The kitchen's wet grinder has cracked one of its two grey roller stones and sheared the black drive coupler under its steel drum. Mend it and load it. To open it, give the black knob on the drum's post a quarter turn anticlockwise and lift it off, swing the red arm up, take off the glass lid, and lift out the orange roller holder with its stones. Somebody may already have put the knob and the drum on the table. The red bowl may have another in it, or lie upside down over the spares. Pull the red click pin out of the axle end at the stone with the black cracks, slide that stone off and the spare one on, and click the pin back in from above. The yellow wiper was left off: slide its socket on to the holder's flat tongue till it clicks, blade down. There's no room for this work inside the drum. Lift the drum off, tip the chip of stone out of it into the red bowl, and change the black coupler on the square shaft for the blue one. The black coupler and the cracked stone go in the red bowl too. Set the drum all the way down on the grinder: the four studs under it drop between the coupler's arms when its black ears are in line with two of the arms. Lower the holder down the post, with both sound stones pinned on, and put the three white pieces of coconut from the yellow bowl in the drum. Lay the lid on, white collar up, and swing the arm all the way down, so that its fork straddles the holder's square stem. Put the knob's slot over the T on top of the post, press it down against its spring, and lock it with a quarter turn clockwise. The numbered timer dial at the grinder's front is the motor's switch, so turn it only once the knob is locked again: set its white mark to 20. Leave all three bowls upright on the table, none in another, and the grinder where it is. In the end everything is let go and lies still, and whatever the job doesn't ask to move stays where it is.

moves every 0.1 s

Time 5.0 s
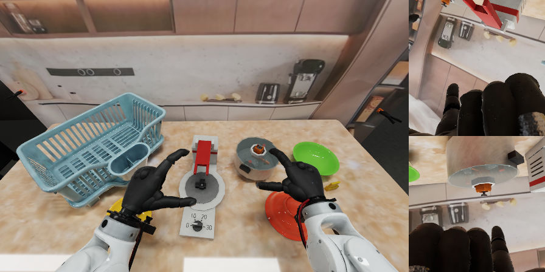C546 R552612318442563552457530415093e585585186 L488594302594524523484472595094e412587188

L501501503505503506472
L502502506509506512472
L502502508511508514491
L503502508511508514500
L502503509511507514500
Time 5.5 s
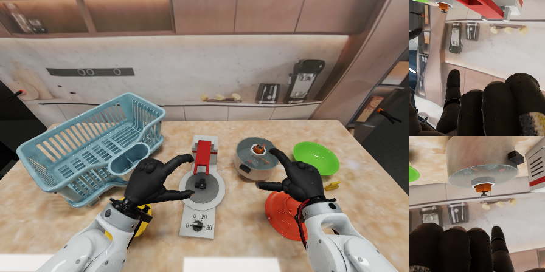C546 R552612318442563552457530415093e585585186 L489595305589541518502455589065e408586196

L503502508511508514500
L502502508510508514500
L502502508510507514500
L503503508511507514500
L503502508511508514500
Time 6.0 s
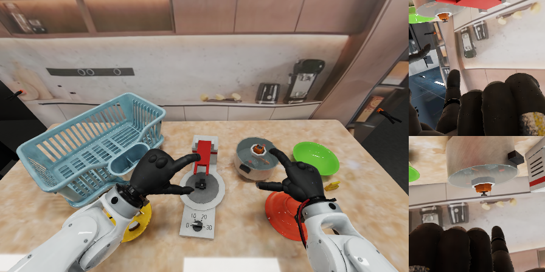C546 R552612318442563552457530415093e585585186 L491596309579559517527442577065e403584206

L502502508511508514500
L502502508511508514500
L502503508510507514500
L502502508510507514500
L503502507511508514500
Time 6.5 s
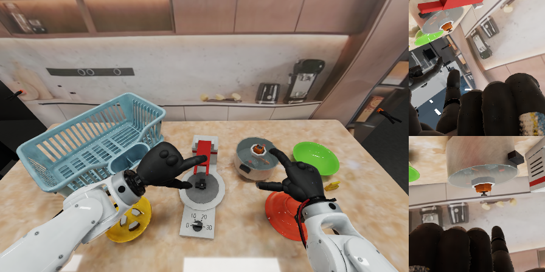C546 R552612318442563552457530415093e585585186 L492597313565573520550438561065e401581215

L502502508511508514500
L502503508510507514500
L502502508511507514500
L502502508511508514500
L502502508510508514500
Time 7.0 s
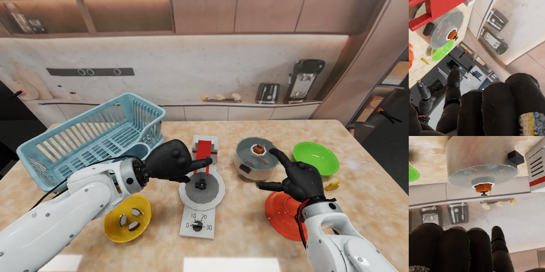C546 R552612318442563552457530415093e585585186 L493598317548583528573444540065e399578225

L502502508510507514500
L502502508511507515500
L502502508511508515500
L502502508510508514500
L502502508510507514500
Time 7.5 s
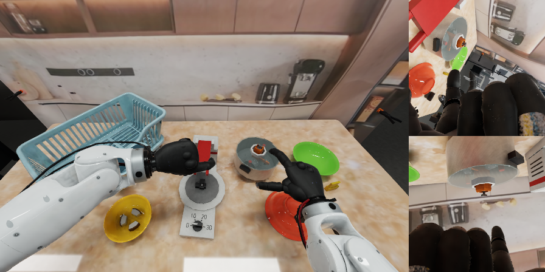C546 R552612318442563552457530415093e585585186 L494599321528586542591462517065e399573234

L502502507511507514500
L503502507511508514500
L503503507510508514500
L503503508510507514500
L504503507510507514500
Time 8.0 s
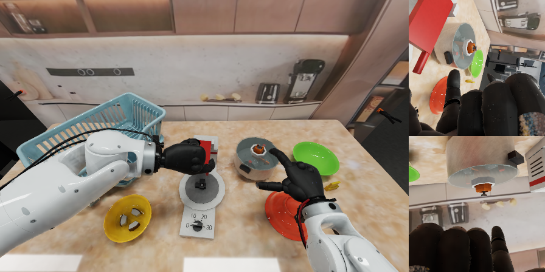C546 R552612318442563552457530415093e585585186 L495600325513582556599486498065e400568242

L503505505508506510500
L502507503505504506500
L501508502503502504500
L502507502503502504500
L502507502503503504500
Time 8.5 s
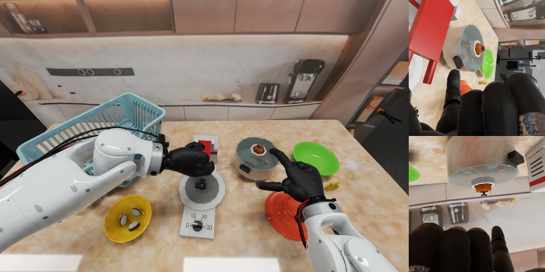C546 R552612318442563552457530415093e585585186 L496604327507578563600497492065e401567245

L502506502503503504500
L501504501
L502501500
hold
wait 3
L504507500
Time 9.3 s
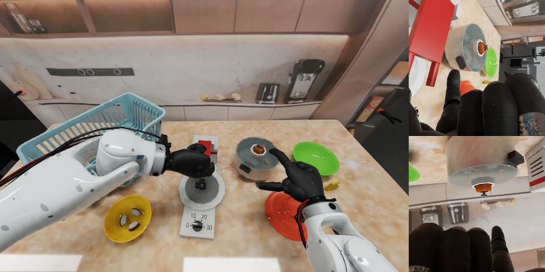C546 R552612318442563552457530415093e585585186 L497605328507576564599500490065e402566246

L506513499
L506515498
L505512499
L503509500
L500508500
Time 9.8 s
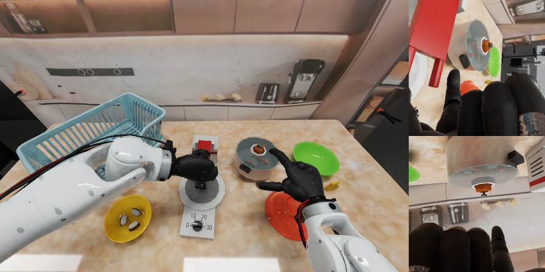C546 R552612318442563552457530415093e585585186 L499610327507576564599500489065e404568246

L499509500
L500509500
L500508499
L500506499
L500504499
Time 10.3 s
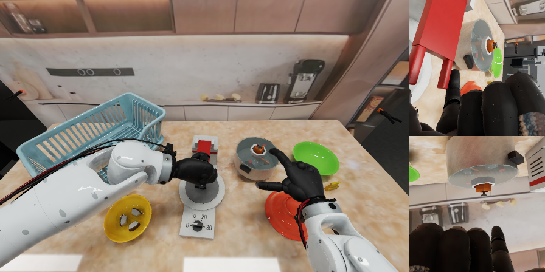C546 R552612318442563552457530415093e585585186 L499614327507576564599500489065e405569246

L500501500
hold
hold
L501500500499500500475
L501500500499500500475
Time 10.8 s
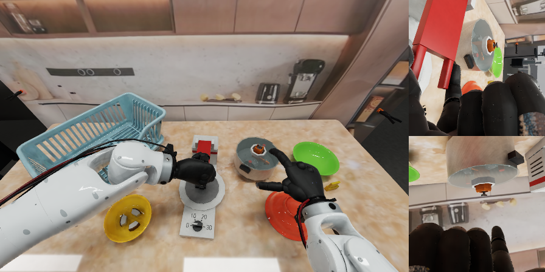C546 R552612318442563552457530415093e585585186 L499614327506577564599500490049e405569246

L500500500500500500493
hold
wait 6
L500484503502500499500
L501468505504499499500
L501460512505499499500
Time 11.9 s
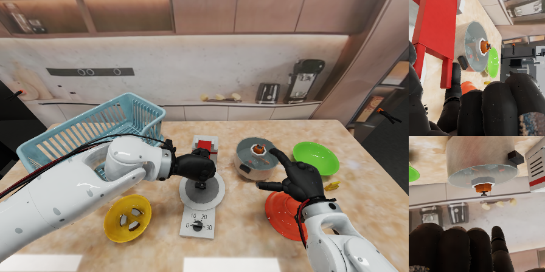C546 R552612318442563552457530415093e585585186 L499607328507575566599500490047e404568247

L502460516505500499500
L501463522505500499500
L501467526505499500500
L502473530504499500500
L502477532504499500500
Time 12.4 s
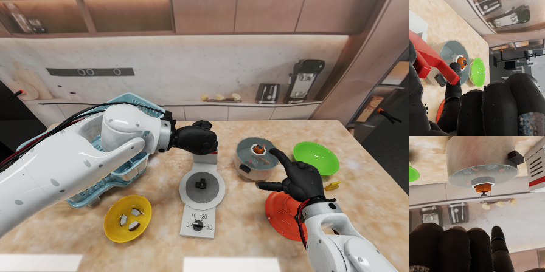C546 R552612318442563552457530415093e585585186 L501590340508569572599500489046e407563254

L501483535504499500500
L501489533504500500500
L500494523
L500498520502499500500
L500499520
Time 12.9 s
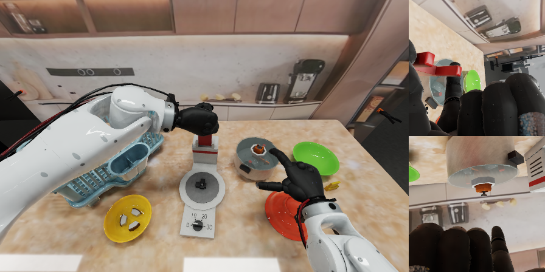C546 R552612318442563552457530415093e585585186 L502585353509564576599499489046e414560260

L500500518501499500500
L499501515501499501500
L499501509
L499501507501500500500
L499502508
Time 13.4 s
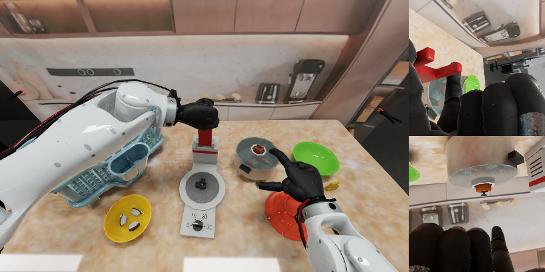C546 R552612318442563552457530415093e585585186 L503585358509563577599499489046e417558263

L499502508
L499502508
L499502509501499501500
L499502509
L498501505
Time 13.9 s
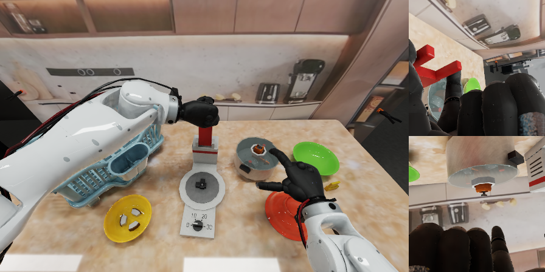C546 R552612318442563552457530415093e585585186 L503586362509562578599500489046e420557265

L498501502
L498500502
L498500502
L498500501
L498500501
L498500501
L498500501
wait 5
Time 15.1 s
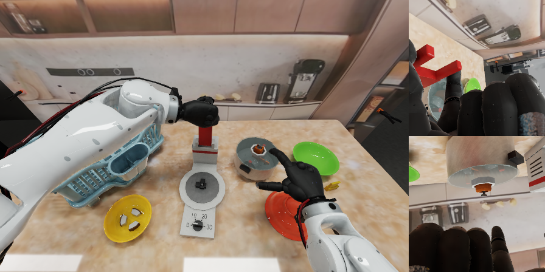C546 R552612318442563552457530415093e585585186 L503586362508562578599500489046e420557265

R501499510496497494482 L499500501500500500523
R503498521492494487482 L499500501500500500523
R504493527493493484495 L501501499500500500510
R503493527493493484500 L504501497
R502495523493494487500 L502492486
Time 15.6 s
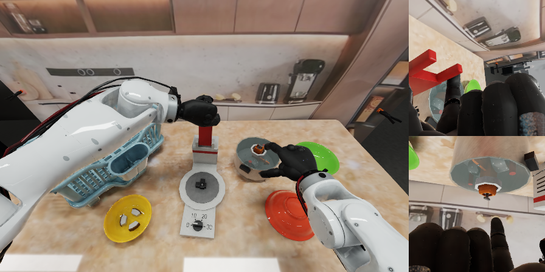C546 R554612327452579538471526408075e592583200 L502586363507561579600500490062e420557265

R502495521494495489500 L500483475
R502497519495495490500 L500476470
R503496521494494488500 L495482468496499497500
R504497524492493486500 L489489467491496495500
R503496518496496491500 L492495479493497497500
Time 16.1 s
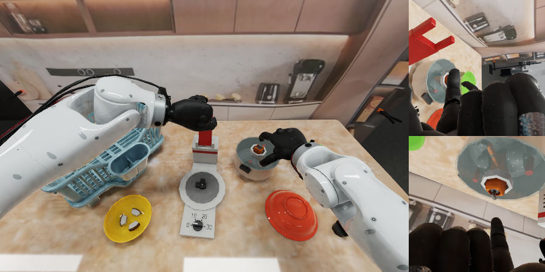C546 R555610338468592522487518403075e595579218 L498578348506568573600497495062e408559257

R503496518495496490500 L492500484492497497500
R503499521492494486500 L485505483487495495500
R503494528492493485500 L480508482486493494500
R502496528492493485500 L481508482486493494500
R503506526493494486500 L482508480485494495500
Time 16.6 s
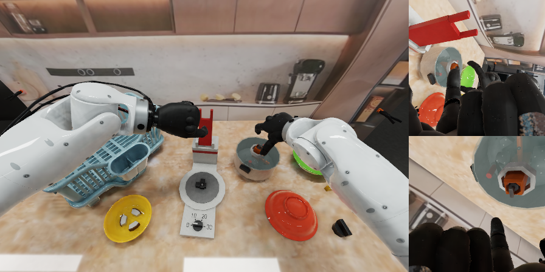C546 R557610348488599507500507400075e592575234 L490581340506582558599488506062e403562251

R502517524492494487500 L481506480485493495500
R501515513495497492500 L481505480486493494500
R500504505 L481506479486493494500
L480506479486493495500
L481505479486493495500
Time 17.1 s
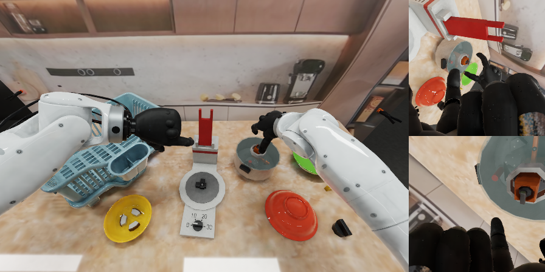C546 R557614353500600500505500400075e588572243 L479585329509594531595483525063e396564241

L482505480487494495500e483493484
L485504483489495496500e482488487
L488504487491496498500
L495503492495498498500
L495502494497498498500
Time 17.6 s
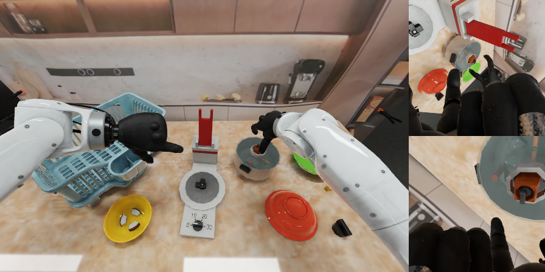C546 R557614353500600500505500400075e588572243 L473587322513598517592482534063e391562236

L495501492496498498500e490488495
L494501493496498499500e489485497
L495502494496498500500
L497502494496499499500
L496501494497499498500
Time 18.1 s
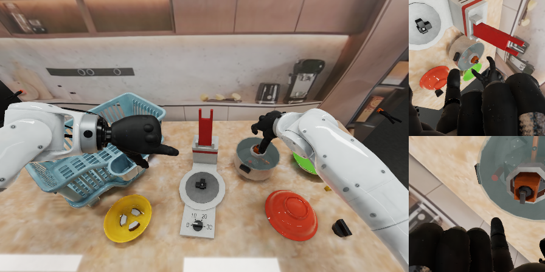C546 R557614353500600500505500400075e588572243 L469587319515598510590482539063e387558234

L496501494497498498500
L497501496497499499500e493489498
Le495490501
hold
hold
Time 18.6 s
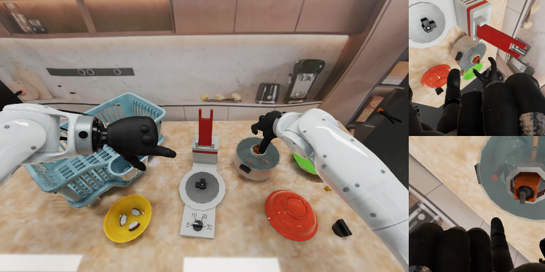C546 R557614353500600500505500400075e588572243 L468588317516599507590483541063e385555233

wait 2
R500503500
R500506500
R500508500
R499509499
R499509499
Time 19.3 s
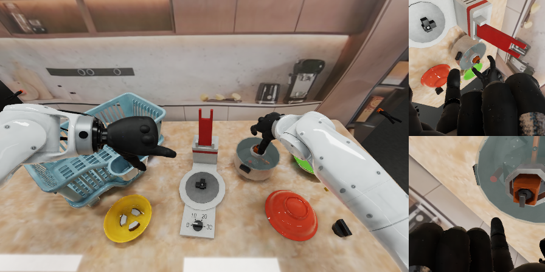C546 R557616354500600501505501400075e588572243 L468588317516598507590483541063e385555233

R499509499
R500509499
R500509499
R500508499
R500508499
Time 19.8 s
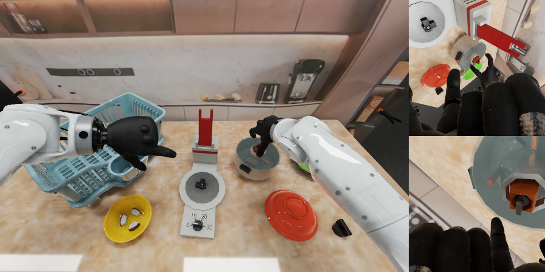C546 R557620354500600501505501400075e587573243 L468588317516598507590483541063e385555233

R500508499
R500509498
R500509498
R500509499
R500509499
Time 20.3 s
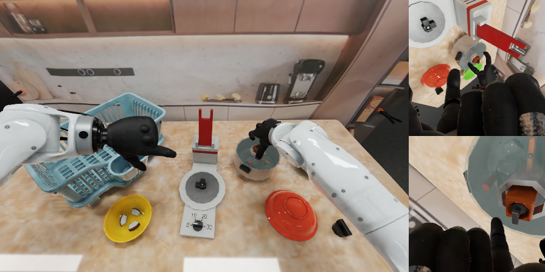C546 R557623354500600501505501400075e586574242 L468588317516598507590483541063e385555233

R500507499
R500505499
R500502499
hold
hold
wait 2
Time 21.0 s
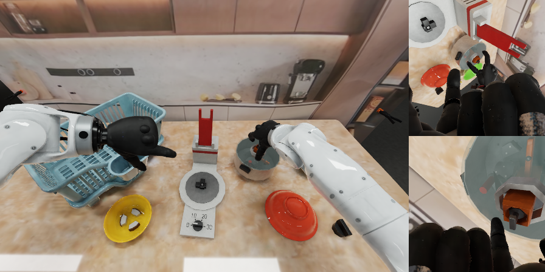C546 R557625354500600500505500400075e586574242 L468588317516598507590483541063e385555233

R500500499499500500460
R500500500499500500460
R500500500500500500486
R500499501500500500486
R500499500500500500486
R500500500
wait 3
R500485500
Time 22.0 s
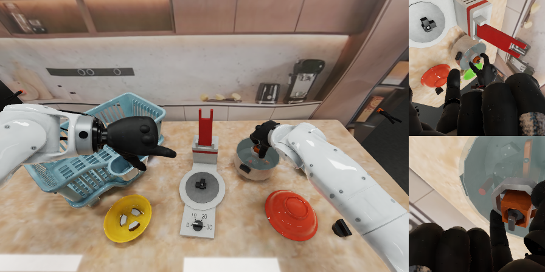C546 R557625354500600500505500400052e585574242 L468588317516598507590483541063e385555233

R500470500
R501459503
R501458503
R513471495
R526482488
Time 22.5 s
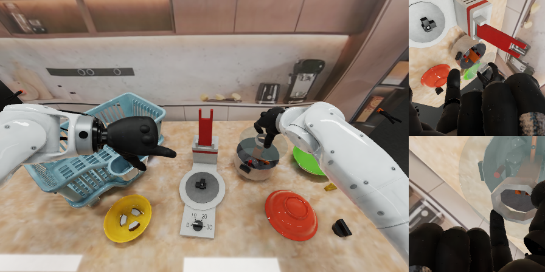C546 R557609353500600500506500400052e589571243 L468588317516598507590483541063e385555233

R530491485
R528497485
R529502483
R533505482
R522503488
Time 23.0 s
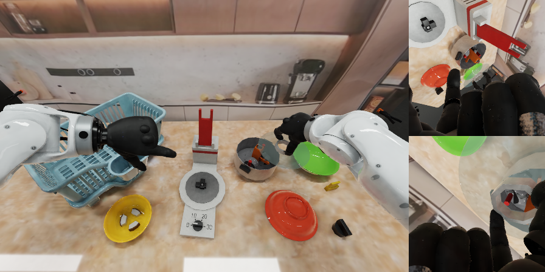C546 R574609344500600499505499400052e600569232 L468588317516598507590483541063e385555233

R522502487
R526501484
R535501481
R523500487
R523500487
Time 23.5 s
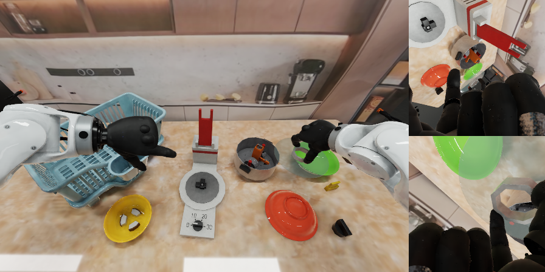C546 R586610336500600499505499400052e608565223 L468588317516598507590483541063e385555233

R526499484
R535499482
R523499487
R523500487
R526499484
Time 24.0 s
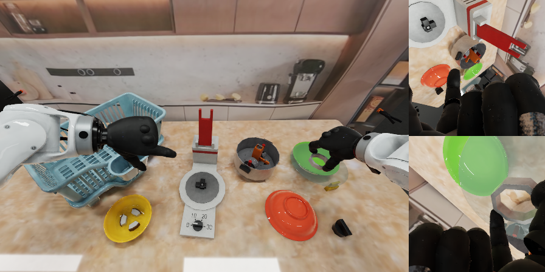C546 R599610329499600500505500400052e614559214 L468588317516598507590483541063e385555233

R534499481
R524500487
R524501487
R528502484
R535503481
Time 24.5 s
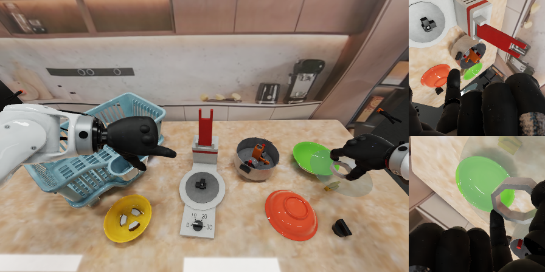C546 R612610321499600500506500400052e619550206 L468588317516598507590483541063e385555233

R524503486
R524507487
R527510485
R533513481
R523508487
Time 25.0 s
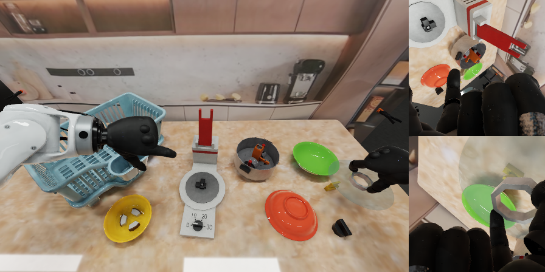C546 R625615313500600500505500400052e621543202 L468588317516598507590483541063e385555233

R521513489
R523518489
R526525484
R517519488
R515521490
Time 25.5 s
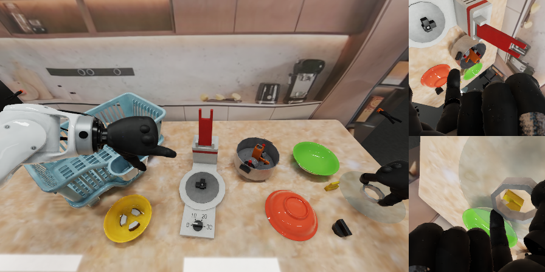C546 R635624308500600500505500400052e621545201 L468588317516598507590483541063e385555233

R517525491
R519531488
R514521492
R511519494
R510520496
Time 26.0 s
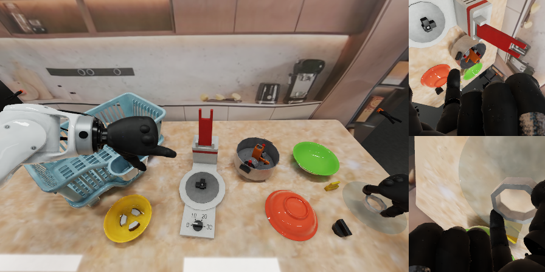C546 R642635304500600500506500400052e618551202 L468588317516598507590483541063e385555233

R508523494
R507518496
R505510498
R503508500
R501509500
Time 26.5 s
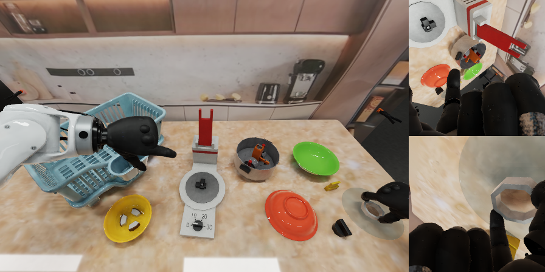C546 R644643302500600500505500400052e616556204 L468588317516598507590483541063e385555233

R500509500
R501508500
R501507500
R500507500
R500507500
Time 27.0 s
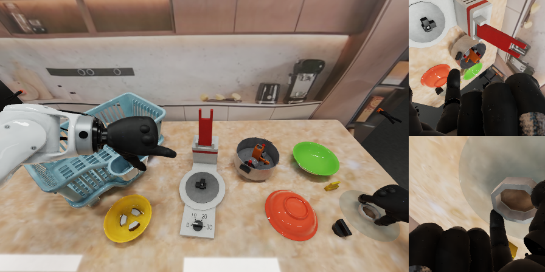C546 R644647302500600500505499400052e615559206 L468588317516598507590483541063e385555233

R500505500
R501502500
hold
hold
hold
hold
